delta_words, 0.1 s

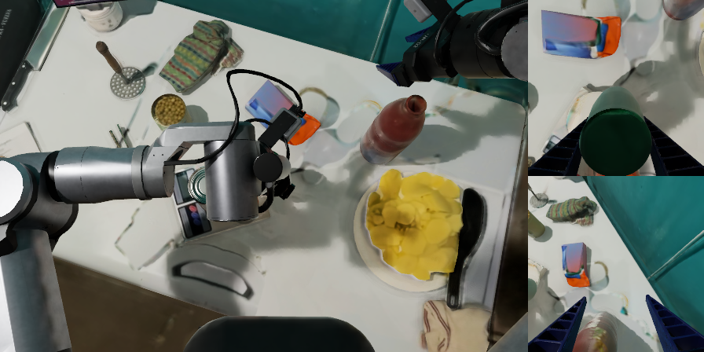R 227 651 373, -44 78 44, 71 0 71, 76. L 7 772 195, 20 94 27, 79 1 -61, 67. Camera 910, 0 97 23, 100 0 0

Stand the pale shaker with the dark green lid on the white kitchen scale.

R right 0 tipaway 0 open 2 L left 3 down 5 tipaway 0 close 41
